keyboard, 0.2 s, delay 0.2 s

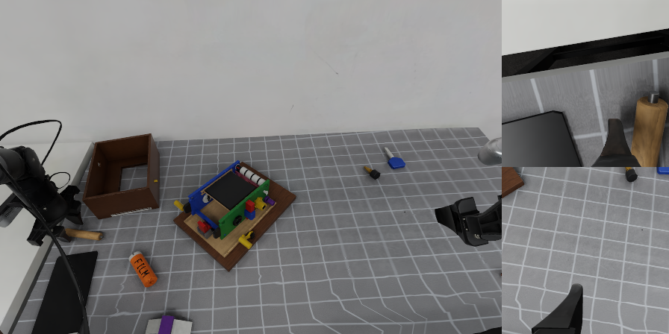R 303 341 212, -9 82 56, 98 -2 19, 91. L -440 575 321, -1 100 -3, 16 3 99, 38. Camera 597, -2 75 66, 100 3 0

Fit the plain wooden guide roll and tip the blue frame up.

R> x1
